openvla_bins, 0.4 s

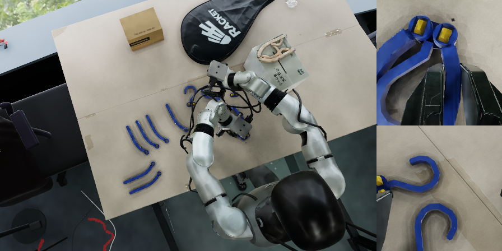R 66 -154 898, -72 -9 69, 29 -94 18, 77. L 177 32 931, 50 50 71, -59 80 -14, 11. Camera 942, 0 -18 -98

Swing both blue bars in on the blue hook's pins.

128 127 128 128 128 128 238 128 128 129 127 128 127 80
